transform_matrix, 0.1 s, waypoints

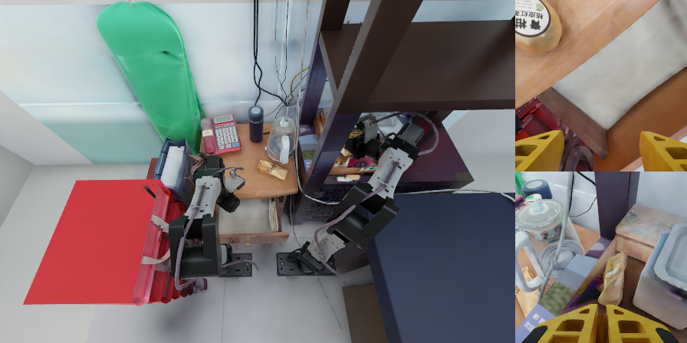R 381 -297 609, 76 49 -44, 52 -85 -4, 4. L 224 138 417, 9 -14 -99, -63 -78 5, 49. Camera -95 24 1236, 48 0 -88, -1 -100 0
right matrix: 0.397 0.522 0.756 0.381 0.196 -0.852 0.485 -0.297 0.897 -0.044 -0.440 0.609; gripper: 0.004
left matrix: 0.775 -0.626 0.086 0.224 -0.613 -0.778 -0.138 0.138 0.153 0.054 -0.987 0.417; gripper: 0.049

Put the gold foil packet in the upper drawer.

right matrix: 0.361 0.348 0.865 0.360 0.006 -0.929 0.371 -0.304 0.933 -0.128 -0.337 0.668; gripper: 0.000
left matrix: 0.653 -0.743 0.149 0.270 -0.704 -0.667 -0.244 0.117 0.280 0.054 -0.958 0.435; gripper: 0.050
